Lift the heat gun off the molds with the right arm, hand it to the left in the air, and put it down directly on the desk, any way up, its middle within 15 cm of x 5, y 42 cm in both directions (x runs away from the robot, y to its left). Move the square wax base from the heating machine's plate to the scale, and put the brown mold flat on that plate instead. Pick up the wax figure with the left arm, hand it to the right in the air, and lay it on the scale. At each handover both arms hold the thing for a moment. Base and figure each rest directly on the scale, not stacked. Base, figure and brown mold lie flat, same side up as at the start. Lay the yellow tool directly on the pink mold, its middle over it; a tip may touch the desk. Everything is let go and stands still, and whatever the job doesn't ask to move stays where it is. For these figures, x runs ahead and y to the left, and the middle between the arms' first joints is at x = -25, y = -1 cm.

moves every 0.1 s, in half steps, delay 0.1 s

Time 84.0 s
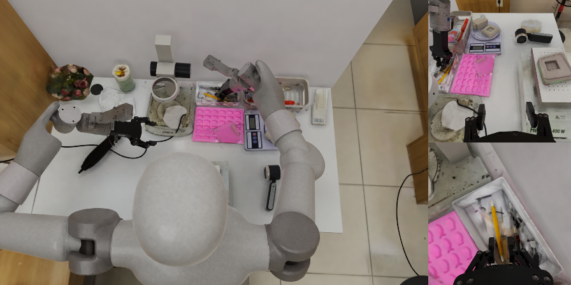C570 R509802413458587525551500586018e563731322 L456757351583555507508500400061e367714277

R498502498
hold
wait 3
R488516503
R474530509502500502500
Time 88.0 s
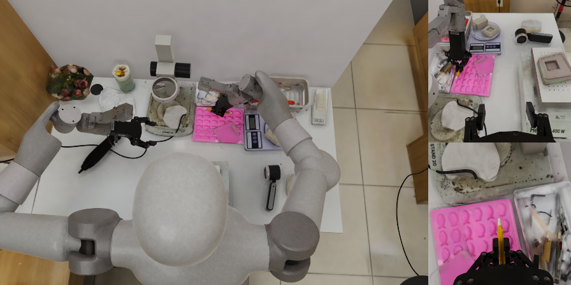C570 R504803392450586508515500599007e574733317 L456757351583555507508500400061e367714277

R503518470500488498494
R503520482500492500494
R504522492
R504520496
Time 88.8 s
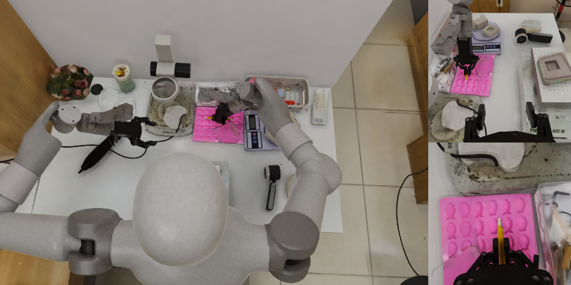C570 R504809388450586505509499600007e575735315 L456757351583555507508500400061e367714277

R500514498
R502508498498500500514e500492506
R502504498500498500512e502490506
R506502504502500498509
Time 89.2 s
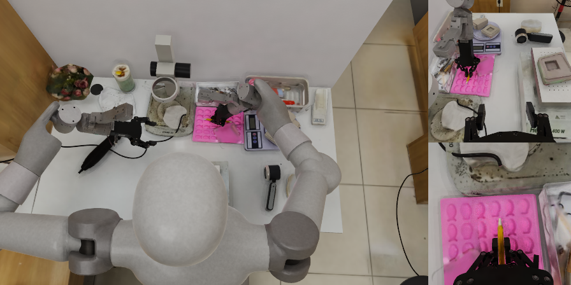C570 R504810387450586504508500600017e575735316 L456757351583555507508500400061e367714277

R504502502
hold
hold
hold
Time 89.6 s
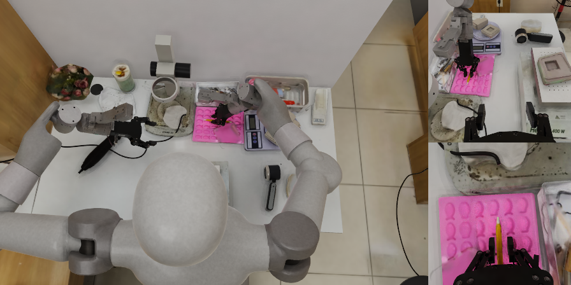C570 R504810387450587505509500600018e576733316 L456757351583555507508500400061e367714277

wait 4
R500482500
R502462500
R510438492500498500511
R521426485500500500511
R535426476502500500527
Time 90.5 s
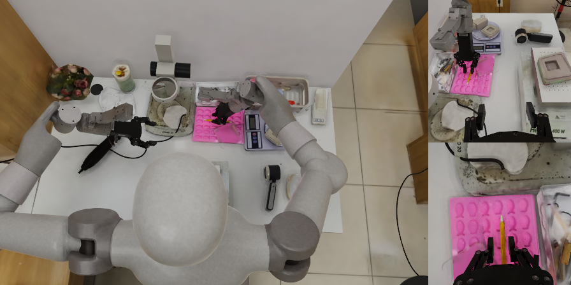C570 R506800385450587503508501600027e581731314 L456757351583555507508500400061e367714277

R544432468502500500521
R541446470502500500525
R533454478502500500515
R519474487500500500509
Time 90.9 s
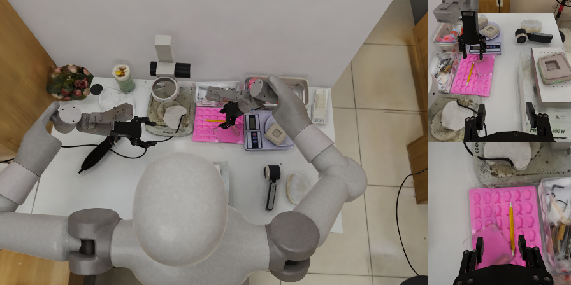C570 R513789378450587504508500600058e590727310 L456757351583555507508500400061e367714277

R508490498e510486498
Re504488502
R502498504
R500498504
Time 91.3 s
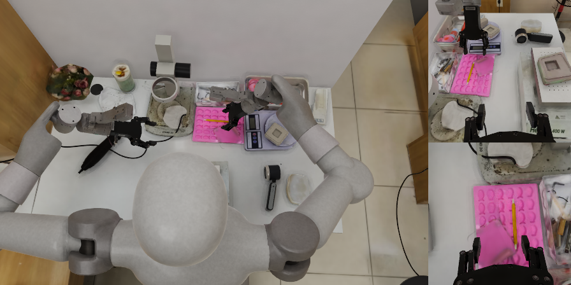C570 R514788378450587504508500600060e592725309 L456757351583555507508500400061e367714277

hold
hold
hold
hold
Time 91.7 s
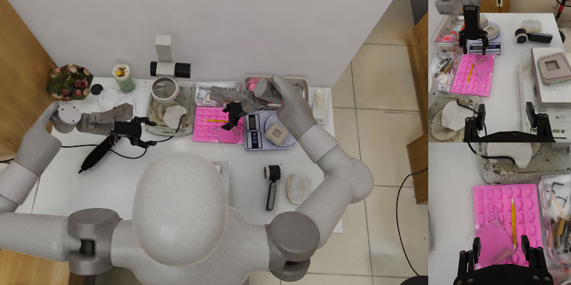C570 R514788378450587504508500600060e592725309 L456757351583555507508500400061e367714277

hold
hold
hold
hold
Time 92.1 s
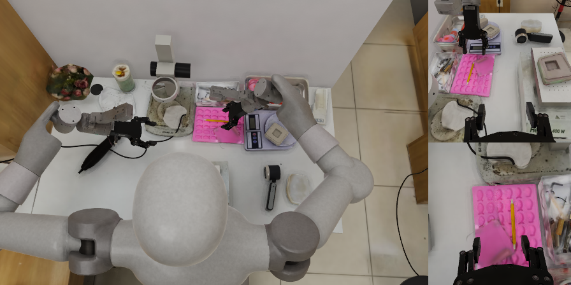C570 R514788378450587504508500600060e592725309 L456757351583555507508500400061e367714277

hold
hold
hold
hold
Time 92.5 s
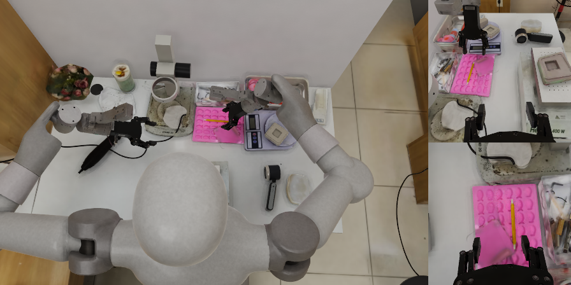C570 R514788378450587504508500600060e592725309 L456757351583555507508500400061e367714277

done
